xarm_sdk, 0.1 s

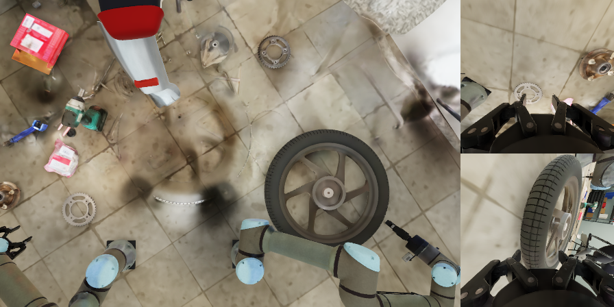R 173 -961 92, 59 56 -58, 23 58 79, 88. L 149 651 178, 29 -28 -91, 69 72 0, 64. Camera 449 -196 1374, 3 -2 -100, 0 -100 2
right.set_servo_cartesian([172.8, -961.2, 91.9, 126.6, 12.1, 142.6])
right.set_gripper_position(850)
left.set_servo_cartesian([149.0, 651.3, 178.4, 179.9, 23.9, 136.1])
left.set_gripper_position(618)

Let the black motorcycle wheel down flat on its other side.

right.set_servo_cartesian([173.3, -959.4, 124.6, 126.4, 12.0, 142.4])
left.set_servo_cartesian([148.8, 651.3, 178.3, 179.9, 23.9, 136.1])
left.set_gripper_position(620)
